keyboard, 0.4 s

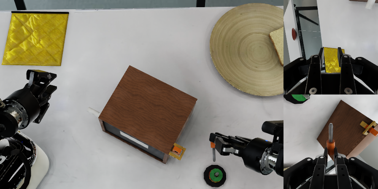R 188 1051 254, -60 65 46, -78 -59 -19, 15. L -221 975 373, 31 65 70, -10 75 -65, 31. Camera 1175, 0 94 33, 100 0 0

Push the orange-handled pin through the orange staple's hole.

R> a23 r26 w18 k1 e9 j12 x15
